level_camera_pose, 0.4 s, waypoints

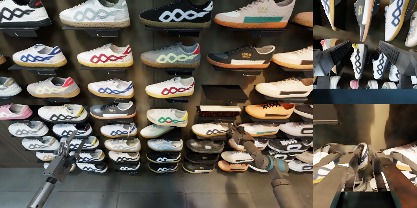R 491 738 641, 12 38 92, 99 -1 -12, 16. L -392 633 465, 13 2 99, 16 99 -4, 77. Base. Camera 810, 0 66 75, 100 0 0
R623685410512538592599499488016 L402658366513502599516599496077 B500500500

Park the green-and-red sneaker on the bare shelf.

R623684410512538592599500488038 L402658366513502599516599496079
